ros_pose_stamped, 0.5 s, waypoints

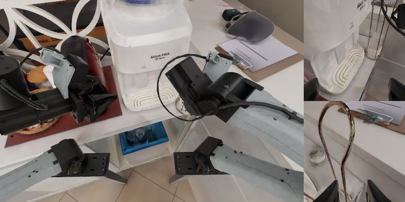R 217 -235 226, 75 -50 -43, -54 -84 4, 32. L 135 86 295, 64 -67 -38, -73 -69 0, 77. Camera -89 -38 571, 55 -1 -83, -1 -100 0
right_pose: {position: {x: 0.2171, y: -0.2346, z: 0.2261}, orientation: {x: 0.816, y: -0.226, z: 0.507, w: 0.164}}
right_gripper: {position: 0.0319}
left_pose: {position: {x: 0.1349, y: 0.0858, z: 0.2946}, orientation: {x: 0.762, y: -0.329, z: 0.513, w: 0.219}}
left_gripper: {position: 0.0766}

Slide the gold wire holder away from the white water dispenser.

right_pose: {position: {x: 0.2400, y: -0.2345, z: 0.2197}, orientation: {x: 0.818, y: -0.216, z: 0.512, w: 0.148}}
right_gripper: {position: 0.0321}
left_pose: {position: {x: 0.1345, y: 0.0859, z: 0.2942}, orientation: {x: 0.767, y: -0.324, z: 0.510, w: 0.215}}
